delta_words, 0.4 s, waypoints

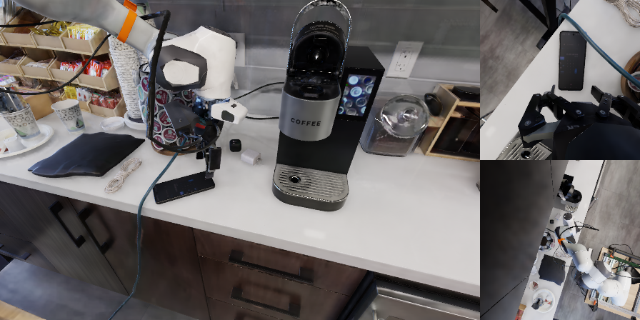R -101 418 514, -17 98 -7, -40 0 92, 88. Camera 472, 0 60 80, 100 0 0

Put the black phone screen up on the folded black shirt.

R right 1 down 17 away 1 tipaway 0 open 1
